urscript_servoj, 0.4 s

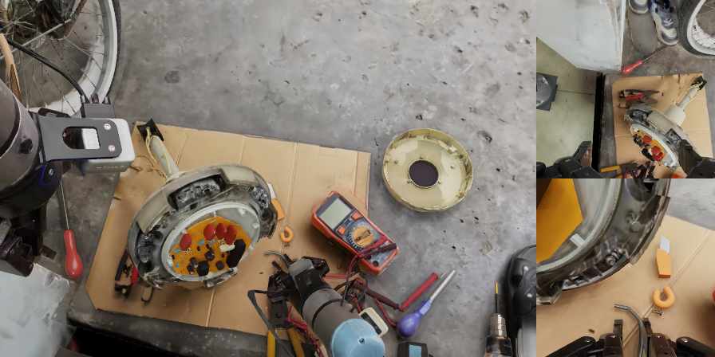R joints -48 -129 -118 21 99 -189, 565 73 24, 41 57 -71, 81 -58 0, 22. L joints -78 -83 -67 -118 95 93, 410 281 533, 2 9 -100, 98 18 4, 88. Camera 338 9 1035, 36 16 -92, 40 -92 0
servoj([-0.8402, -2.2450, -2.0636, 0.3699, 1.7246, -3.2928]) # right
rq_move(191) # right
servoj([-1.3541, -1.4502, -1.1613, -2.0629, 1.6601, 1.6187]) # left
rq_move(0) # left

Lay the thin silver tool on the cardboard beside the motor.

servoj([-0.8413, -2.2415, -2.0655, 0.3680, 1.7254, -3.2937]) # right
rq_move(137) # right
rq_move(1) # left
